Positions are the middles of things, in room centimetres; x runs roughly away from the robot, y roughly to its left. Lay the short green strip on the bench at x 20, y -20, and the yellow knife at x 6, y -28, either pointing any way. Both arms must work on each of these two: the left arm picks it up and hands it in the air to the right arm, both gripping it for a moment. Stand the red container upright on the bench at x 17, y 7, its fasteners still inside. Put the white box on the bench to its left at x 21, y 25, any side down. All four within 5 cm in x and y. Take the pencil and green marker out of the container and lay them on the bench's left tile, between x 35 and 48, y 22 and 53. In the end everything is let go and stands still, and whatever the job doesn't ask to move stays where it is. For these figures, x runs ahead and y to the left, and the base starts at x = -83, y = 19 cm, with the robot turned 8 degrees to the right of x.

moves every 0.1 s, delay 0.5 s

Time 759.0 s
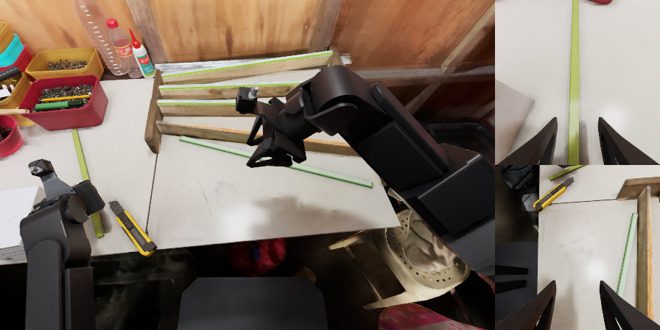C558 R497588306436577499499500600046e592582275 L397626304463569563586500551042e431606199

L501506496
L501506496
L501506496
L501505497
L500503498
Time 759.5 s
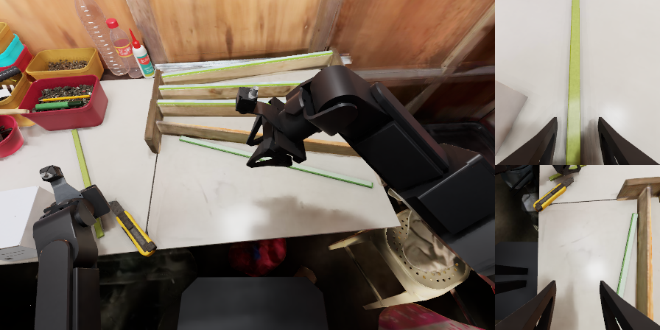C558 R497588306436577499499500600046e592582275 L398632304463570562586500552042e432606199

hold
hold
hold
hold
L500499499500500500460
L500499500500500500460
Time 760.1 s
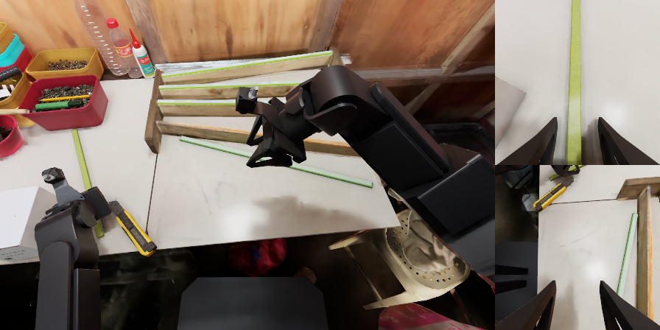C558 R497588306436577499499500600046e592582275 L398634304464571561586500552042e432606199

L500498500500500501473
L500498500500500501488
L500498500500500500488
L500498500500500500488
L500498500
hold
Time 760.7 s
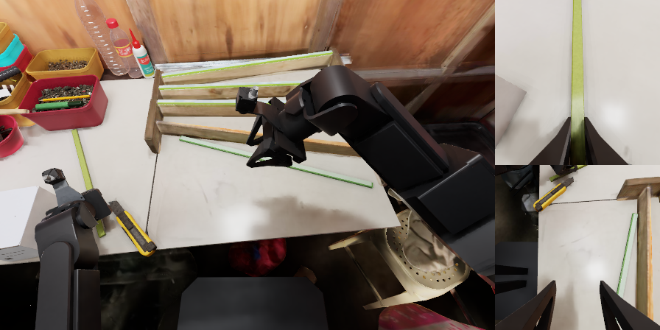C558 R497588306436577499499500600046e592582275 L398634303463571560586500552013e432606198

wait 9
L503485496
L506472491
Re511484508 L509453485
Re515478511 L510438483503500502490
R505500501501499497500 L515431488506507503490
R499497500 L520435491506513502490
R496497498e509483508 L521458497504519502490
R497497499e511479511 L517472506505523505490
R504499500 L518486507502523504490
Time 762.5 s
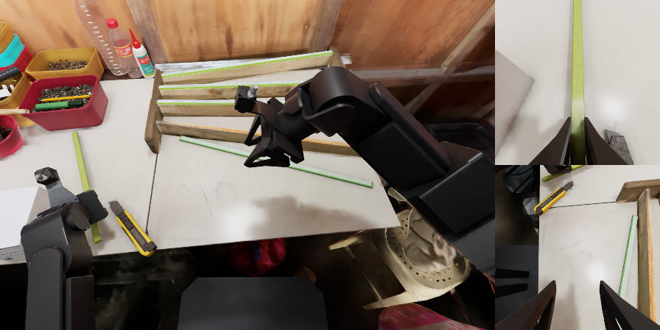C558 R497589307436576499500501600046e593580276 L401626298466575557586500551013e432605196

R503499501 L521490506501524502490
R499498499 L522489508502525502490
R499498499e508484507 L519490508501524504490
Re509482507 L520493508500524502490
R503499501 L520492509501524502490
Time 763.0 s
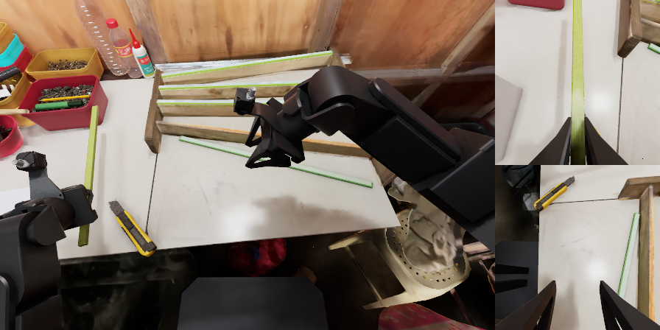C558 R498589307437577499499500600046e597574280 L414608296485572567597498524013e424600190

L516494510501523503490
R498499499 L518494512501524501490
R498499499 L518491516502524501490
Re504490504 L516491516502523502490
Re505489504 L517492516502523502490
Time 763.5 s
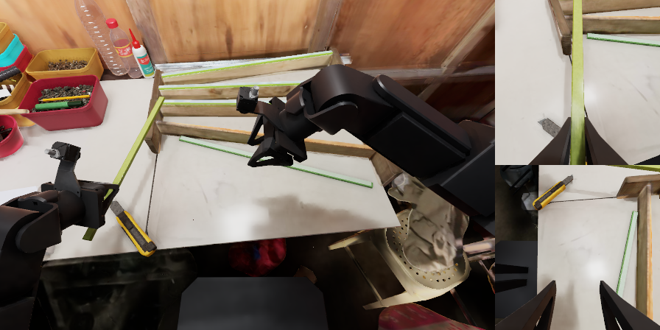C558 R498588307437577499499500600046e599570281 L429605298517571568598497478013e407593192

R503498502 L518492515502523501490
R502498502 L517492516502523501490
L516493516502523502490
L517493516501522502490
L517492516501522501490
